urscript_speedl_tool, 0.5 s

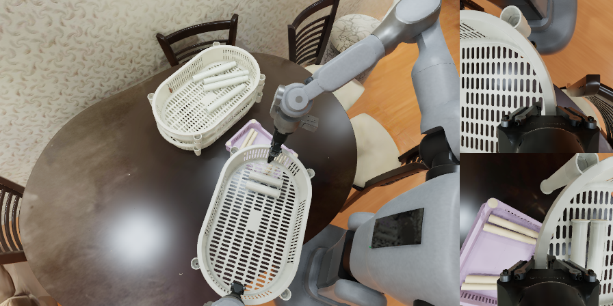R 145 930 413, -14 97 -21, -28 -25 -93, 11. L 22 928 -15, 11 97 20, -29 23 -93, 12. Camera 1107, 0 90 43, 100 0 0

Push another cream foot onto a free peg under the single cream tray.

speedl(in_tool([0.000, 0.001, -0.004, 0.00, 0.00, -0.01]), a=5) # right
rq_move(170) # right
speedl(in_tool([-0.001, 0.002, 0.001, 0.00, 0.00, 0.00]), a=5) # left
rq_move(255) # left
